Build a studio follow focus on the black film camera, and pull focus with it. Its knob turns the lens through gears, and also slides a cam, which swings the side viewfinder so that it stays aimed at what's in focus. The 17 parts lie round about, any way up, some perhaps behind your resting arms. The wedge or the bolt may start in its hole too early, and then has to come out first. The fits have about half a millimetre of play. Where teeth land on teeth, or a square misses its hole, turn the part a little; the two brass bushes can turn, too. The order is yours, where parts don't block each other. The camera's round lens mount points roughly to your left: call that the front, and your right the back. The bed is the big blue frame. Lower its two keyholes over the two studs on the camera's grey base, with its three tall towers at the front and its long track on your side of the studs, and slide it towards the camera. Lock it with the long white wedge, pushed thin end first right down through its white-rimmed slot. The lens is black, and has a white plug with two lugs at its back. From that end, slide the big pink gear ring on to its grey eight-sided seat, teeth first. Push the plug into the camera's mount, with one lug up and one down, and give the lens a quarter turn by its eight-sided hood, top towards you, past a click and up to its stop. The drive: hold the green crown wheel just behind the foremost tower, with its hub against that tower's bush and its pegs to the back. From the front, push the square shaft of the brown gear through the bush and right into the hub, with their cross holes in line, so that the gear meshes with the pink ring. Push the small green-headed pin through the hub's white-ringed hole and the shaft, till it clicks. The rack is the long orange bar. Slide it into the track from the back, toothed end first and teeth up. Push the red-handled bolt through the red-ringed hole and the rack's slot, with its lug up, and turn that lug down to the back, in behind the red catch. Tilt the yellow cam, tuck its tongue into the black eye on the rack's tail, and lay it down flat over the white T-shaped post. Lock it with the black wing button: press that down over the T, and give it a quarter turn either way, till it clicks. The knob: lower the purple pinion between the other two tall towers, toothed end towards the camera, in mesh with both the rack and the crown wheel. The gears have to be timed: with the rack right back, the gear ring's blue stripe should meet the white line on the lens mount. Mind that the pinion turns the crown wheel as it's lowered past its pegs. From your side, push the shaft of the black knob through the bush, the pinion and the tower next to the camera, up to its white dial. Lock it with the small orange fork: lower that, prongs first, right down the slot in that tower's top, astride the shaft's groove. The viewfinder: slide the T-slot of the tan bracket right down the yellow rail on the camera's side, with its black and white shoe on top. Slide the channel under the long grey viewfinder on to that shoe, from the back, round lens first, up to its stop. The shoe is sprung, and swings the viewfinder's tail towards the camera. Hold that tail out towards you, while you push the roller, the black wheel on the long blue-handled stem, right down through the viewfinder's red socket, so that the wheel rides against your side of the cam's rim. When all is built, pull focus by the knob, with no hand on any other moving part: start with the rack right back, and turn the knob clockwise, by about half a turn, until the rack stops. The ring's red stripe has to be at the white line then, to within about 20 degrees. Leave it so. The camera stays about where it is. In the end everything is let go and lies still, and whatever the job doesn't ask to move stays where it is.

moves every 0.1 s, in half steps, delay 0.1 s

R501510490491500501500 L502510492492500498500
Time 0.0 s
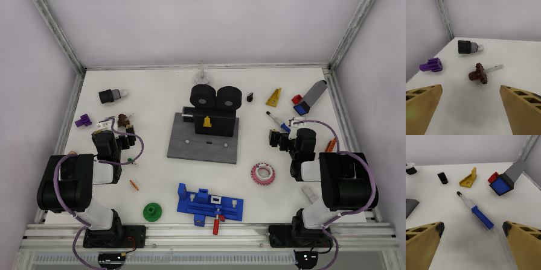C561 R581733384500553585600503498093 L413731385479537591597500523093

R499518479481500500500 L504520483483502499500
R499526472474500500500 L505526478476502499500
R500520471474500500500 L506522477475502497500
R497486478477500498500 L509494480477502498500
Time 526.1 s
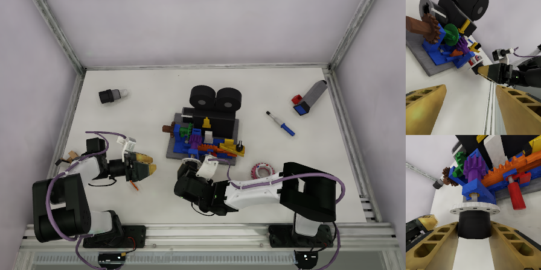C561 R488726343466558574579560489042 L461721342594523525534427440080

R500504507
R498504501
hold
R499504498
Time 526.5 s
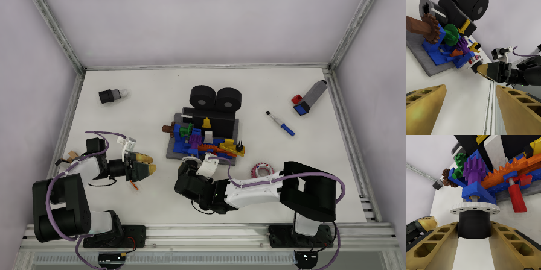C561 R489726344466558574579560489042 L461721342594523525534427440080

R499504498
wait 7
R497502502
R494502506
R497502514
R497502521
R496502519
R498502518
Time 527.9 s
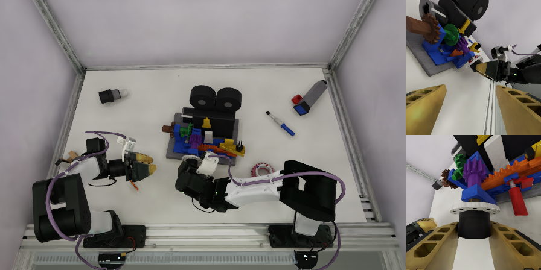C561 R489726346466558574579560489042 L461721342594523525534427440080

R499500517
R501500521502502499490
R503500519502504499490
R506498520504506499490
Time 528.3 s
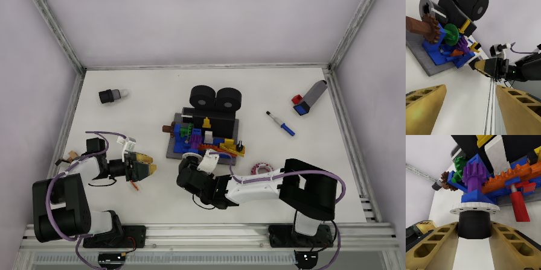C561 R489726348466559573579560489042 L461721342594523525534427440080

R506498520504508499490
R508498519504508499490
R508498519504508499490
R508498519504508499490
R508498519504508499490
R506498517504508499490
R506498517504508499490
R505498511505506497490
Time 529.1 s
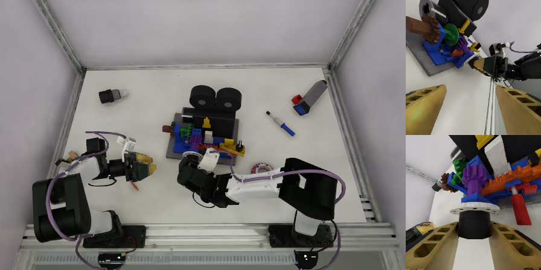C561 R489726349466558574579561489042 L461721342594523525534427440080

R505498508503506498490
R505498508503506498490
R504498507503506498490
R504498507503506498490
R504498507503506498490
R505498508503506498490
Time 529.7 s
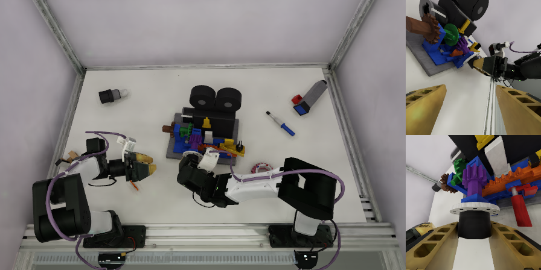C561 R489726349466558574579560489042 L461721342594523525534427440080

R504496507503506498490
R504496507503506498490
R504496507503506498490
R505496508
R505496508
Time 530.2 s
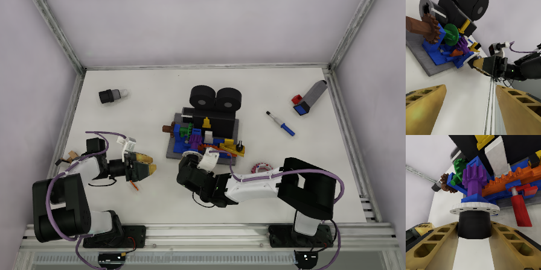C561 R489726349466558574579560489042 L461721342594523525534427440080

R502500503502502499490 L491502494495498510500
R501502502500500500490 L483502489490494521500
R501502502500500500514 L465484501498490534500
R501502502500500500514 L450464518511486543500
R515504493499504496513 L441450526519484547500
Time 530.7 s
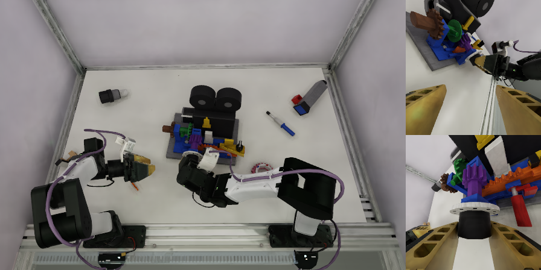C561 R490726350467558574579560488048 L458720342591531528542429443080

R518500476497502495500 L439452523518482550500
R528486451497500488500 L438456519514482551500
R541474431498498482500 L437456520514482551500
R541470423501494468500 L435456521514480551500
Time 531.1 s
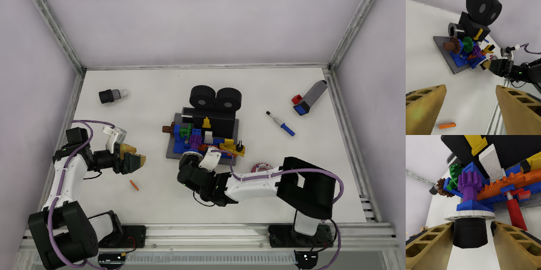C561 R492726350470558576580559486055 L448710348579546540561447441080

R536474427502488456500 L433454522515480552500
R524484441503486446490 L430452521516480554500
R517486446502484441490 L428448525517478556500
R480480451502474451489 L428444525518478553500
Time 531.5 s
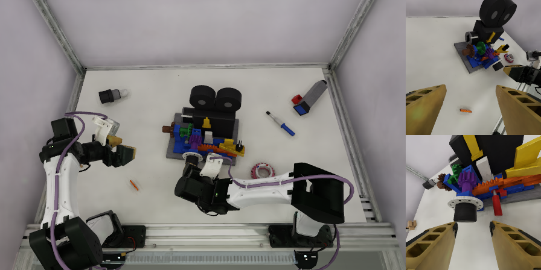C561 R496722342480562576590543489048 L438702352563559551576468444080

R448486450501464457494 L430442524519478552500
R429502453497456462500 L444448520517484541500
R415510457494452468500 L456454517516488532500
R421512459491456475500 L469464511514492522500
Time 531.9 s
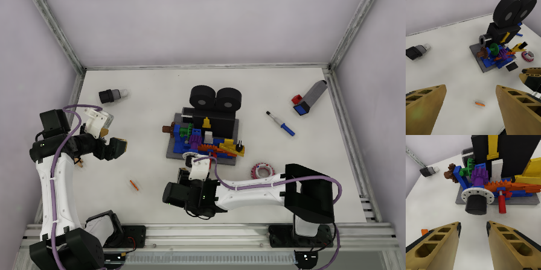C561 R490720339483564575597525501041 L430694355547565560585487448080

R411516455489452479500 L477474508511494517500
R402516452488450482500 L480480506510494515500
R406516451489452486500 L483480506510496512500
R400516448490450488500 L484478505510496512500
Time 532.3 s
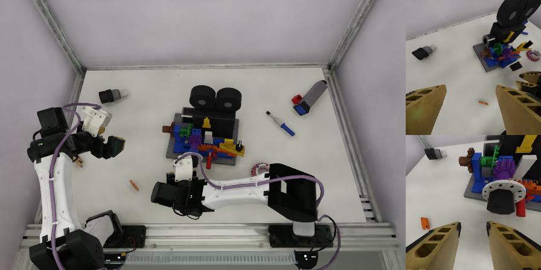C561 R480724338480568571598512516041 L429693356543567561586491449080

R393516445491446489500 L485478507509496511500
R394510447491450494500 L485478507509496511500
R392512444492448495500 L487482506510498508500
R391510442493446497500 L491490504507498507500
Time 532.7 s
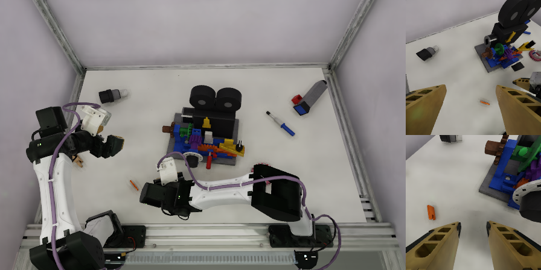C561 R469728336475572565595503532041 L428691356541566563586494450080

R396508443494450499500 L493496504505498504500
R402506442494452502500 L496498505
R411502443494456502500 L499498506
R416498445493460504500 L499498506
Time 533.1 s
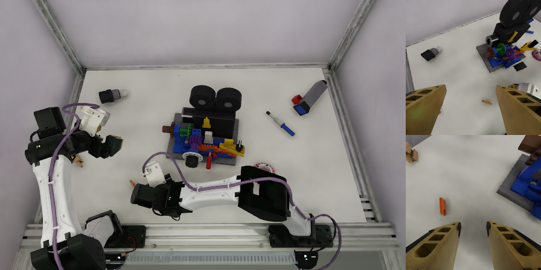C561 R459732334470574560588497547041 L427691356539566564587496451080

R424496445494464506500 L499498506
R432496446494468506500 L501498504
R438494449494470509500
R441494450494474509500
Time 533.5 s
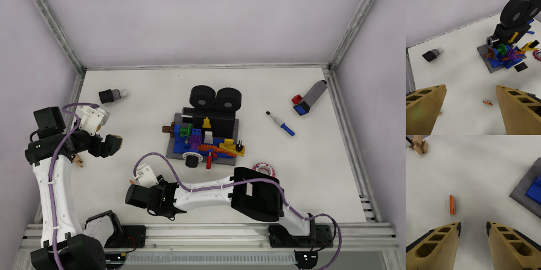C561 R453734333466575557583495556041 L426690357538566565587498451080

R442492452493476512500
R441492453493478512500
R441492453493480512500
R446490454493480512500
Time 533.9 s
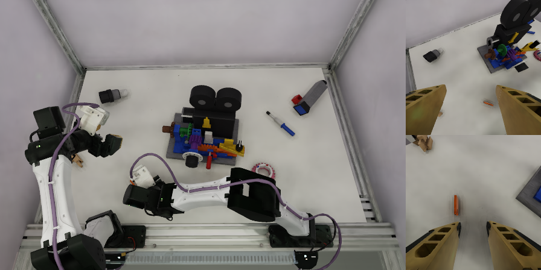C561 R451735332465575556581494559041 L426690357538565565587498451080

R452488452493482512500
R458486453493482512500
R458486453493484512500
R458486453493484512500
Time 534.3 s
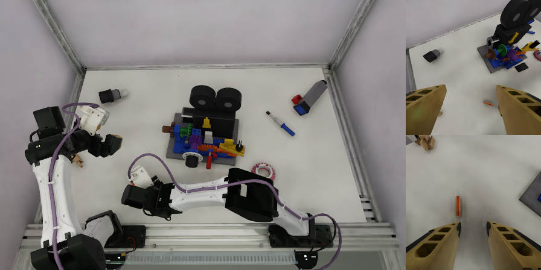C561 R449736332465575556580494560041 L426690357538565565587498451080

R459486455493484512500
R467488460493486512500
R478492476495490508500
R490494492498496504500
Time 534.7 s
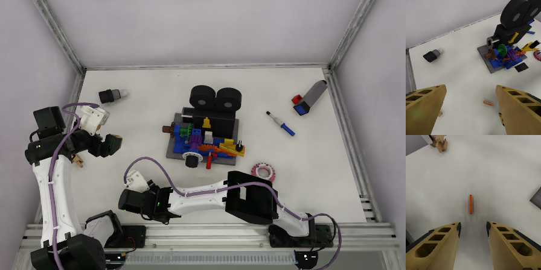C561 R445735327458575551576498564041 L426690357538565565587498451080

R496496501
R499496503
R501498504
hold
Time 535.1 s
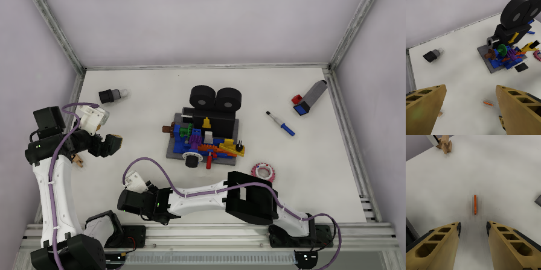C561 R444734326457575550575500566041 L426690357538565565587498451080

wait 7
R493506507501498502495
R483512511501494504495
R479530519499494503492
R480546525500496500495
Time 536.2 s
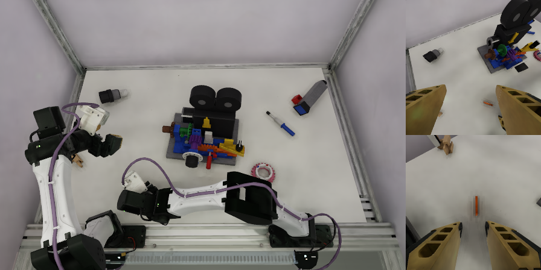C561 R443735326455574550574500567035 L426690357538565565587498451080

R484546530
R482538528
R480522520
R477514515
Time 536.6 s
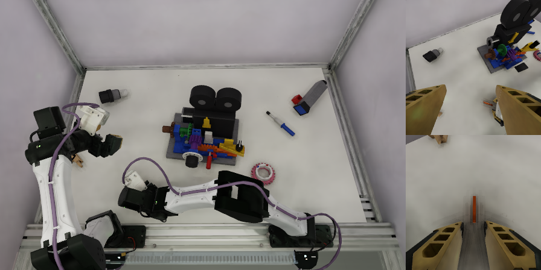C561 R441743330457575550574498567032 L426690357538565565587498451080

R482510512
R488512510
R493510507
R496506505
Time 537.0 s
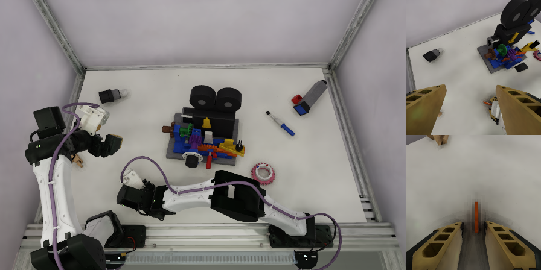C561 R439744332456574550574499567032 L426690357538565565587498451080

R495504503
R497504502
R497504502
R497504502
R498504501497502499468
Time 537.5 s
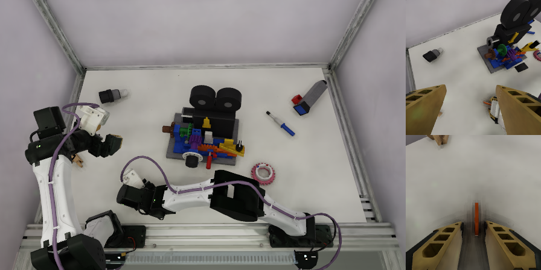C561 R438744332455574550574500568032 L426690357538565565587498451080

R500504500499502498468
R502504499499502498488
R506504498
R506504498
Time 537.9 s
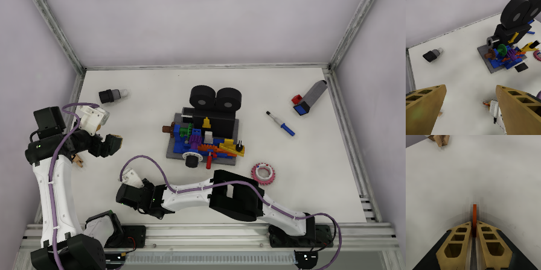C561 R437744333454574550574500568005 L426690357538565565587498451080

R506502498
R513496498498500494496
R519490497498500489496
R517468496498500489496
R515444497497500492496
R507430500499500498496
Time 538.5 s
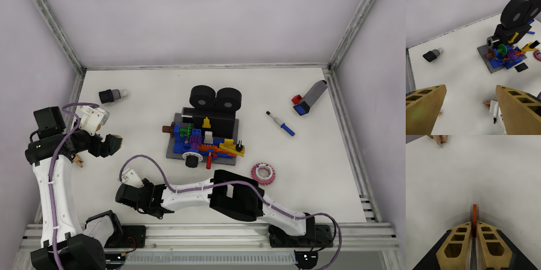C561 R438744333457576549574498568005 L426690357538565565587498451080

R498418501502500506496
R496418501502500511496
R494420502502500513496
R491422501502500513496
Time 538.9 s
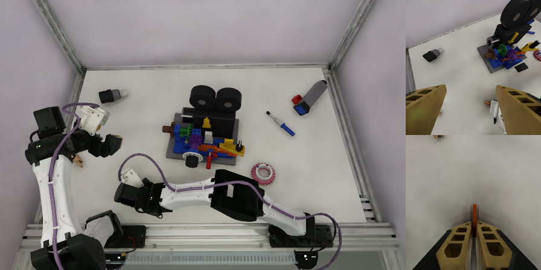C561 R439744332460578549574496568005 L426690357538565565587498451080

R491426501502500513496
R491428501502500511496
R491428501502500513496
R491432501502502513496
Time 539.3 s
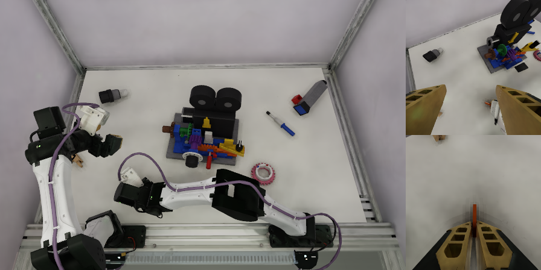C561 R439742332459577549574496568005 L426690357538565565587498451080

R492448503502502511496
R496476501
hold
R506514498
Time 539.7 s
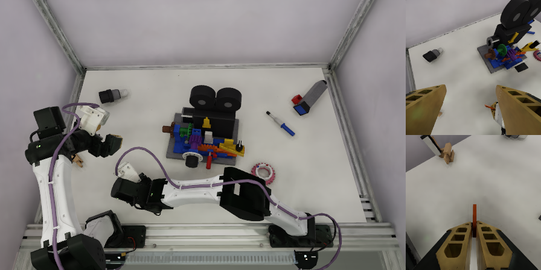C561 R437732333454574549574500568005 L426690357538565565587498451080

R506514501
R506514501
R503512501
R503512501
R504512502
R504512502
R504512502
R503512501
R499490506507498507496
R494466509512498518496
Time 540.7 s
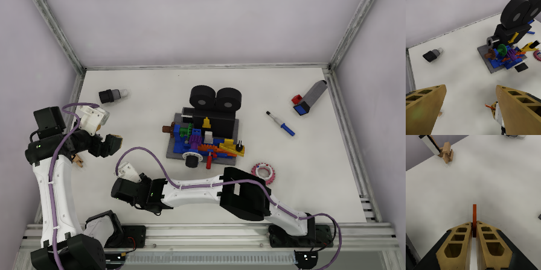C561 R438732333455574550574500567005 L426690357538565565587498451080

R511444510518496524496
R522408507523494532496
R525366510527492542496
R518344510530490550496
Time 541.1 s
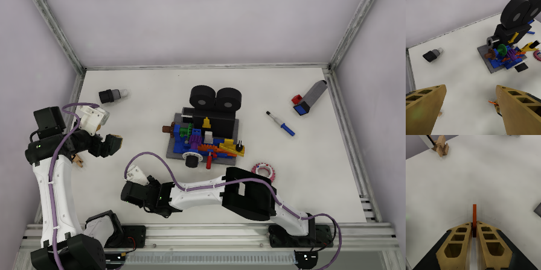C561 R444734333453571552574498568005 L426690357538565565587498451080

R505362511527492545496
R507384510525492539496 L507498493494496494500
R513404508523494532496 L517494486490492488500
R526410507521494529496 L526490481486488483500
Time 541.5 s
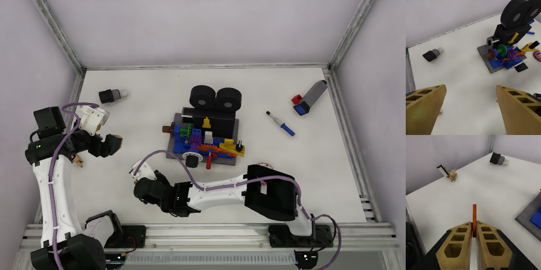C561 R448720333441557557571503570005 L427690356538566565588496452080

R528400506522494531496 L531486478485486481500
R542374509528492539496 L555464471485484477488
R559358507532490546496 L575442465487484473488
R570346505537488550496 L592422462490484470486
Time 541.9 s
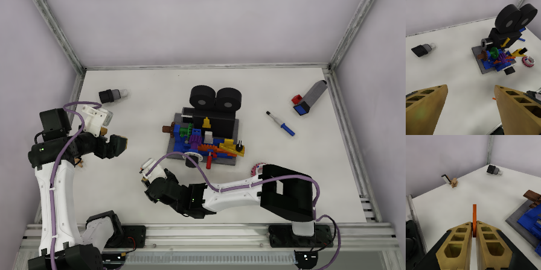C561 R456713333435547560569503572005 L435689352543566562588484456072

R569338503538488554496 L589408464495478470492
R565336498539484556496 L585410466495476470491
R568340494539482553496 L580414472495474470495
R570344490541480552496 L575414480496472469500
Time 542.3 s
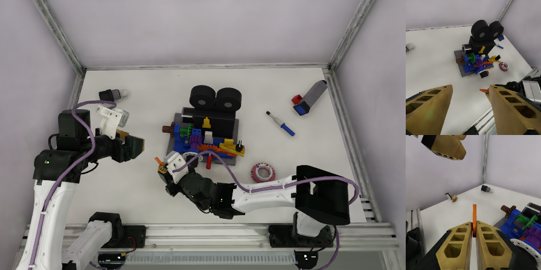C561 R469696335428525564567505574005 L454678343553562558584469455058

R571344485541480552496 L572410486501472468500
R563360483538480547496 L566408495504472469500
R553378480533482540496 L554412503506474470500
R544398479531482533496 L544418512509476473500
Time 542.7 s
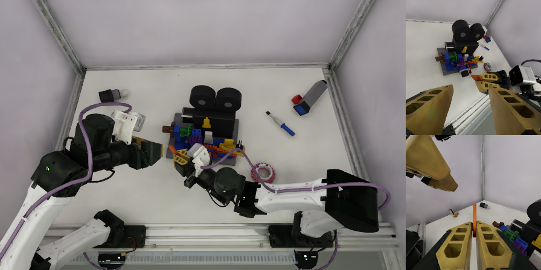C561 R481679337423501564564507577005 L469670333560559554580457458057

R536416479526484526496 L537430517509478477500
R529434481523486521496 L534438516511486481500
R522446483518488517496 L530444514511490483500
R518456484516490514496 L526444514514494484500
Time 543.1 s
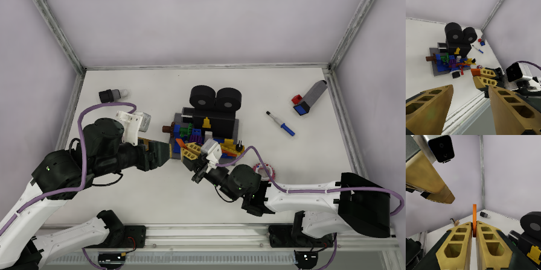C561 R486671337422489562561508579005 L475666330563556554578451461057

R516460485515492512496 L525444512515496486500
R516460485515492512496 L523446514516496487500
R517462486514492510496 L522448512514498489500
R517464486514492510496 L522448512513498487500
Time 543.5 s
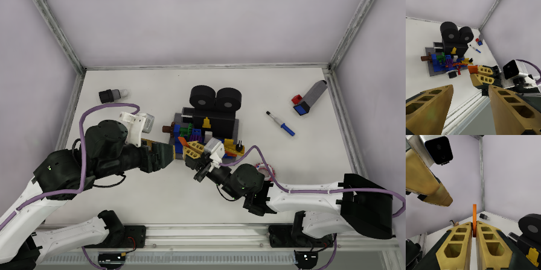C561 R488669337422487562561508579005 L478664328565555553576450459057

R516464485514492510496 L522448512513498487500
R512468485513492508496 L522450512513498487500
R509470485513492508496 L517452515514496489500
R508470483513492508496 L512452518514494489500
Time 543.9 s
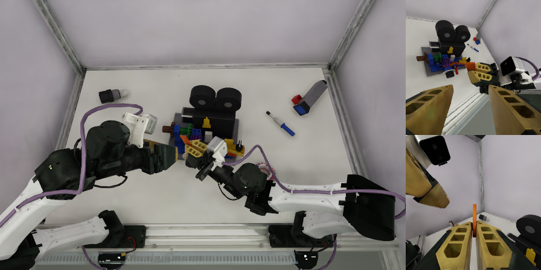C561 R489669338423486562562508578005 L480664327566555551575449457057

R507470481513490508496 L510454520514494489500
R508470483513490508496 L510454520514494489500
R508470483513490508496 L510454520514494489500
R506472484510492508496 L509460518512494490500
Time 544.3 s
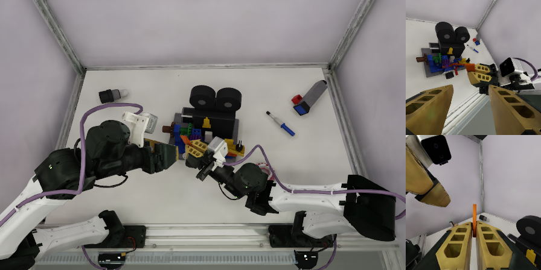C561 R489668337422484561561507579005 L480662328567553552574449457057

R502480489508494505496 L506474513507496493500
R500492493 L503488508505498497500
L502496503
R500504500
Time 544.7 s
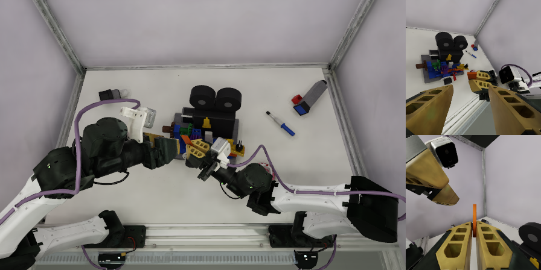C561 R490664336421479557558506581005 L481658330568548556573448456057

R499504503
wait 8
L504500507501496497500
L510498515504492495500
L524506515504494495500
L531518515503496498500
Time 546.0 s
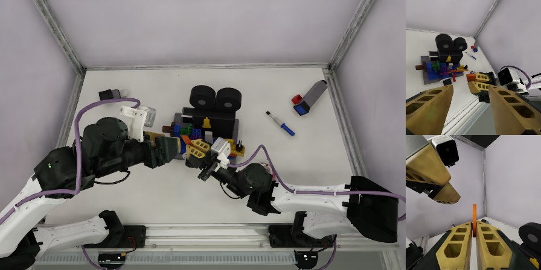C561 R490664336421479557558505582005 L482657330568546557573448456057

L528526513
L522530519
L518528520498496501500
L515526519
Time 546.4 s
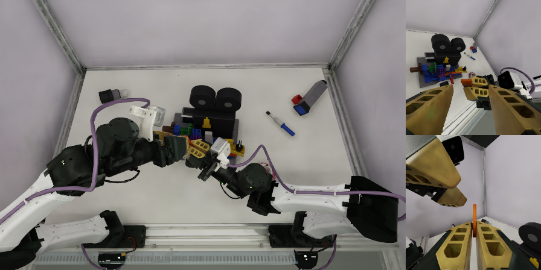C561 R490664336421479557558505582005 L487659332568546557573448456057

L510522515
L510522515
L510526515497498502500
L510528515
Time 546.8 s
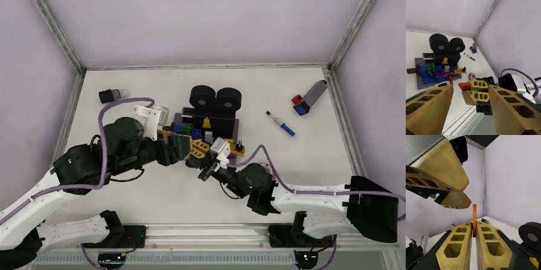C561 R490665336421480557558505582005 L489660333568545557573448455057

L509532513496498505500
L506532513494498506500
L503526512496498505500
L501524509
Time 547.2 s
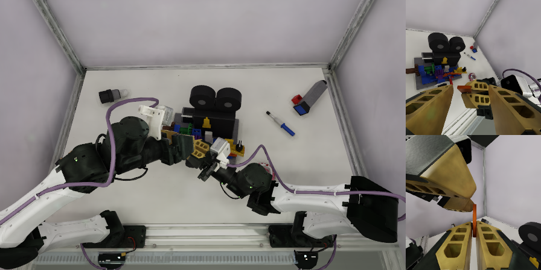C561 R490665336421480557558505582005 L491662334567547557573448456057

L498518508
L498518508
L497518507
L497518507
L499516506
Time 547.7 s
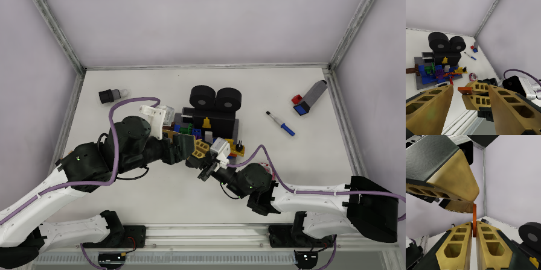C561 R490665336421480557558505582005 L491663335567548557574449456057

L499510503
hold
hold
hold
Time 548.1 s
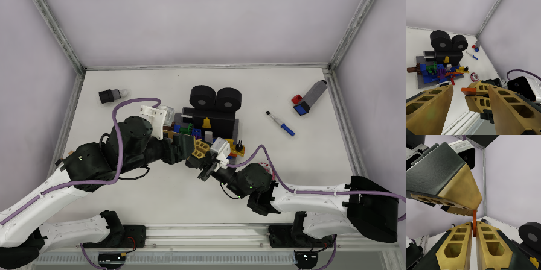C561 R490665336421480557558505582005 L490665336566549558575449458057

hold
L499500498499500498460
L499500498499500498460
L499500498500500500463
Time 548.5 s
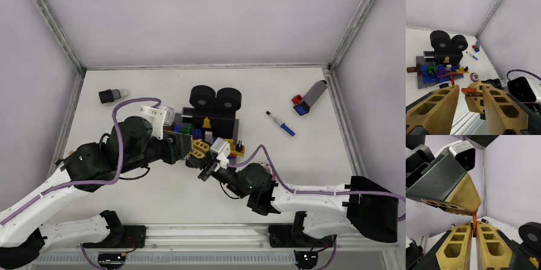C561 R490665336421480557558505582005 L490665336566549558575449458030

L499498498500500500479
L499498498500500500480
L499498498500500500480
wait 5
R500498500501500502514
R500498500501500502514
